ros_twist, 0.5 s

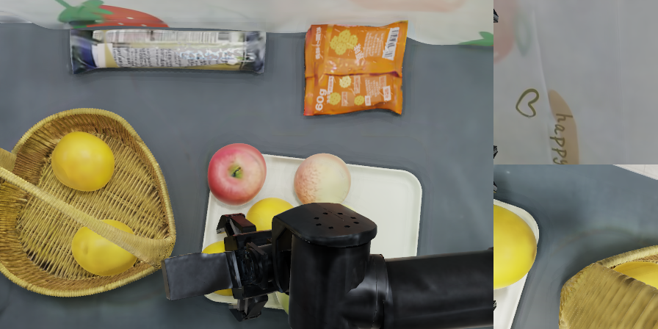R 166 26 29, -5 33 -94, 99 16 0, 99. L 455 330 275, 92 -27 -30, -29 -96 -2, 107. Camera 176 2 912, 16 0 -99, -1 -100 0

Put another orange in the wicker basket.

right_twist: {linear: {x: 0.000, y: 0.002, z: 0.004}, angular: {x: 0.00, y: -0.01, z: -0.01}}
right_gripper: {position: 0.032}
left_twist: {linear: {x: 0.000, y: 0.000, z: 0.000}, angular: {x: 0.00, y: 0.00, z: 0.00}}
left_gripper: {position: 0.107}
